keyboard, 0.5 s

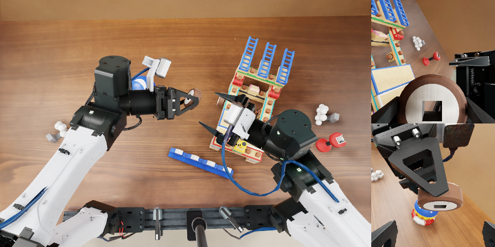R 61 510 198, -83 16 53, 46 -33 83, 76. L 13 510 222, 95 26 16, 31 -81 -50, 51. Camera 780, 0 95 30, 100 0 0

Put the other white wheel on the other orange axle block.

R> a19 f7 w13 k1 l1 x1 L> x41
